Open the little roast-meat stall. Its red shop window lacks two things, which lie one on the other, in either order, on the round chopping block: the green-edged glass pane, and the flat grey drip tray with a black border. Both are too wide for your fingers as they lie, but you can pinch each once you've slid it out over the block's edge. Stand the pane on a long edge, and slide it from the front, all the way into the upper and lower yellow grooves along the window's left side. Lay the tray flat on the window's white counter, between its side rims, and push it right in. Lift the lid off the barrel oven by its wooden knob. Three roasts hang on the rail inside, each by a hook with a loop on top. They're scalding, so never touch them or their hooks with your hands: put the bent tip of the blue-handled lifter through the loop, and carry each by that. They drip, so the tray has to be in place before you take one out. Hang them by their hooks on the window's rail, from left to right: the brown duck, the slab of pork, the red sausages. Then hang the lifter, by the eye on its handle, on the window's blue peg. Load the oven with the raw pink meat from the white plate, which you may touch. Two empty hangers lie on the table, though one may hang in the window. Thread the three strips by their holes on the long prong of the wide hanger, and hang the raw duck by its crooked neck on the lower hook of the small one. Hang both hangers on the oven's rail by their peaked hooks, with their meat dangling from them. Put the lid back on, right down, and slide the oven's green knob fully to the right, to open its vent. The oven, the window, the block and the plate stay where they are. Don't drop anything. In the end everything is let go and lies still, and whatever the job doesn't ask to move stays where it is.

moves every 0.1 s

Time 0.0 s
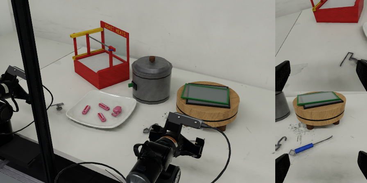C530 R535648440539539583590503456100 L398649518529539587587526459100

R506493509495501502500 L510499507500505505500
R513487518490502504500 L520498514500509509500
R521485529488502504493 L529496520502513510500
R527485536488503504493 L533494522504515509500
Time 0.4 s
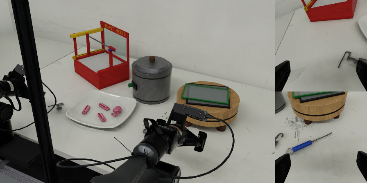C530 R538648445537554576589502455095 L403651522532544584580534451100

R521490527492502502500 L524492516504512505500
R522492528494502502495 L522492514505511504500
R524493531494502502495 L520492514505510504500
R529493537493501502500 L523493516505511504500
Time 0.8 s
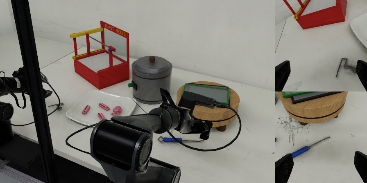C530 R544648454535564568588502453089 L410650526539544580571541443100

R522492528497501500500 L518492512504508503500
R522492528497500500494 L519492512505509503500
R524493531496500501494 L520493513505509502500
R529492537494499502500 L525493514506511502500
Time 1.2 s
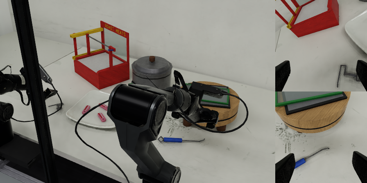C530 R551647463534569564588501453083 L416650529546544577562547437100

R522493527496500502500 L520492511506508501500
R521495526496499502494 L521491512507508501500
R522496529495498503494 L523491513507509501500
R526495535494498503500 L527490515509511502500
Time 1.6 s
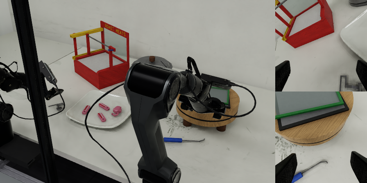C530 R557647472531574560588501453078 L421650531551542575554552434100

R520495526496498502500 L521490512507508501500
R520495525497498503494 L523492510508508501500
R523495528496497503494 L525494510507509501500
R526495534496496504500 L529494512509510502500
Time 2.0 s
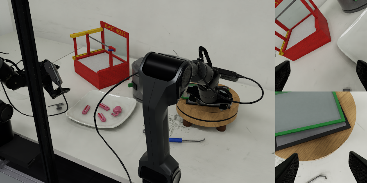C530 R565646483526578557590503456073 L430649534559539571543559432100

R520495525497497503500 L522493510507507501500
R519496525497497502494 L524493508508508501500
R522495528497496503494 L526494508508509501500
R526494534497495503500 L532494508509510501500
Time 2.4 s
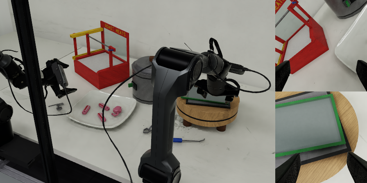C530 R571645492520581555591505459067 L438649536565537567533565432100

R520495524498496502500 L524493507507507500500
R519496524499495502494 L526494506508508501500
R522495527499495502494 L529495505509508501500
R525494533500494502500 L534495505510510501500
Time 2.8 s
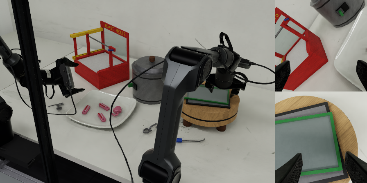C530 R578645501515583554593507463062 L446649536571534562524571434100

R519503526496492505500 L539494504512511501500
R512514517492490508500 L543493503513512501500
R506517509491490508500 L538494501512510501500
R502510503494493505500 L538494500512509501500
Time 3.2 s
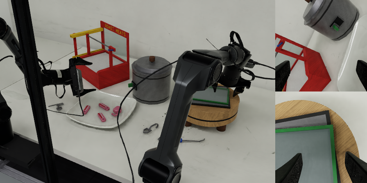C530 R582649507504587549595512471062 L459648536578529555513580441100

R501502501498497502500 L540495498513509501500
R502497500 L538494498512508500500
R503496501 L539494495512508500500
R503496501 L541494493512509500500
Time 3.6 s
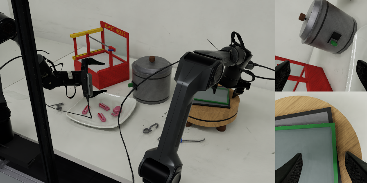C530 R582650507502588547595512472062 L471648534583524550504587451100

R503496501 L540495493512508500500
R503497500 L541495491513508500492
R502498500 L541495489513508500492
L540495488513507500500
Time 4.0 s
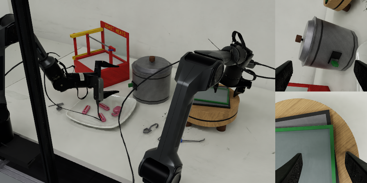C530 R582649508503588548595512473062 L483647530588520544498592462093

L540495486512507500485
L540495484512506500486
L539495484512506499493
L539496483512506499485
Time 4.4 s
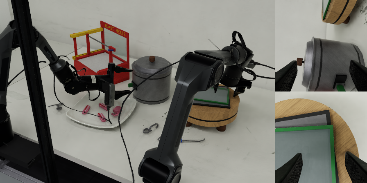C530 R582649508502588548595512473062 L497647524592515537493597477075

L539497482512505499485
L538496482511505499493
L539497483510504499486
L539498486509503499487
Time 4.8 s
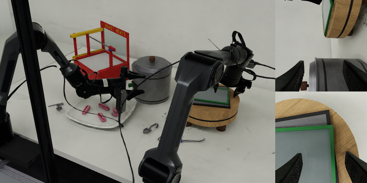C530 R582649508502588548595512473062 L510646517594510532493599491055

L536500488508502500493
L525502492505501500500
L521504498504499500500
L519506502503498500500
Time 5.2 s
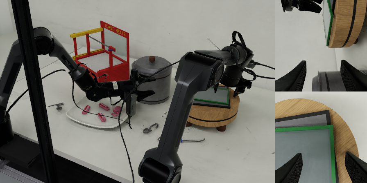C530 R582649508502588548595512473062 L519647514595508531493600498051

L518506504502498500500
L516505504502498500500
L513504503
L512504502
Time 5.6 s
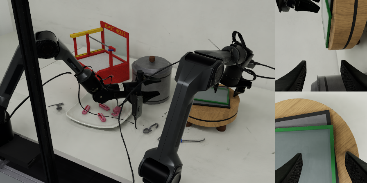C530 R582649508502588548595512473062 L523648515594507532492600501051

L511504502501499500500
L511504502
L510503502
L508502501500498500500
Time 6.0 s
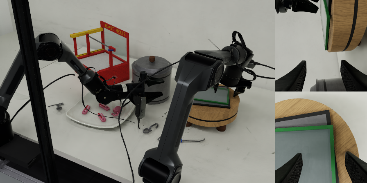C530 R582649508502588548595512473062 L526649516594507532492600503051

L505502501
L504501500
L503501501
L502501501
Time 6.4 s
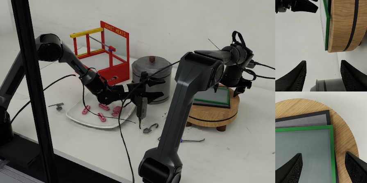C530 R582649508502588548595512473062 L527649516594507534492600503051

L502501500
L502501500
hold
hold
hold
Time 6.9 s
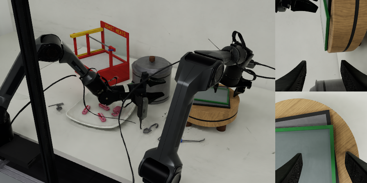C530 R582649508502588548595512473062 L527649516594507534492600502051

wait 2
R497502501
R494504501
R493504502
R493505502
R485503505
R477501507
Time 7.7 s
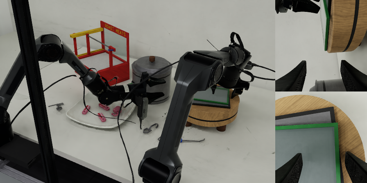C530 R580651508501588548596513473062 L527650516594507534492600502051

R472500509
R471498509
R469499509
R468500509
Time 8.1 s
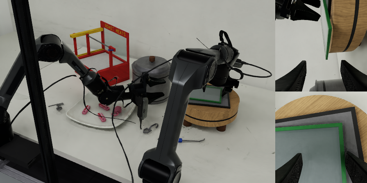C530 R571650511502588548596512473062 L527650516594507534492600502051

R474501507
R482502504
R491502501
R496501500
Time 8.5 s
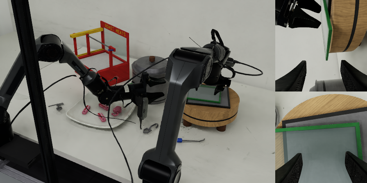C530 R566650513502588548595513473062 L527650516594507534492600502051

R497501499
R497501499
R501488496
R506474493500502499500
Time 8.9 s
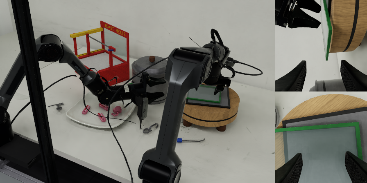C530 R566650513502588548595513473062 L527650516594507534492600502051

R513469483501505496500
R519468476503508493500
R522474473504509492500
R521483474503508493500
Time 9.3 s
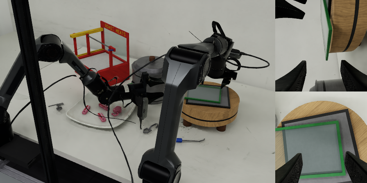C530 R570639506510586550594508467062 L527650516594507534492600502051

R518488478503507493500
R515490482503506494500
R513491485503506495500
R512492488503505496500
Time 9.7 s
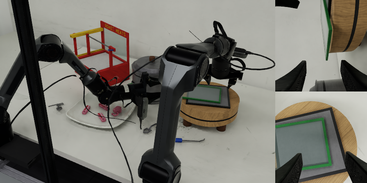C530 R574637501517584551593504463062 L527650516594507534492600502051

R510494490502504496500
R509495491502503496500
R508495492502503497500
R508494492502504497500
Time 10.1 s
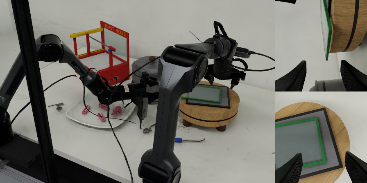C530 R576635498521583552591502460062 L527650516594507534492600502051

R508494492502503497500
R507496494501503497500
R505497496
R504498498
